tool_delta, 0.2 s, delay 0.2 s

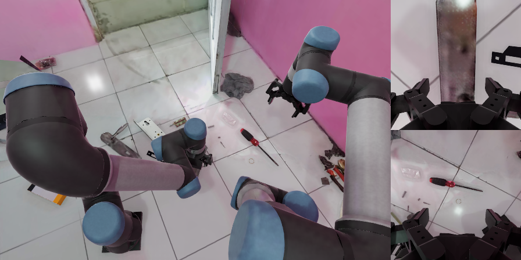R 308 642 474, -2 100 -1, 78 1 -63, 85. L -2 922 386, -1 100 0, -96 -1 29, 85. Camera 956, 0 86 51, 100 0 0

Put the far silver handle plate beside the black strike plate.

R500500500 L500499480500500500501
